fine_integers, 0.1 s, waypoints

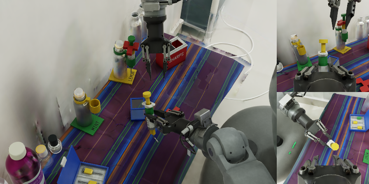R 425 -2 225, -30 45 -85, 91 41 -10, 37. L 413 71 131, 88 -26 -40, -35 -92 -18, 25. Camera 141 676 1068, 29 -55 -78, -89 -46 0
42515,-192,22456,-14429,-21702,-2919,3726,41262,7060,13130,25156,-6189,16900,2488

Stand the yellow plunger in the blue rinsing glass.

43683,2181,22990,-14336,-22619,-1871,3838,41311,7029,13248,25088,-6067,17027,0
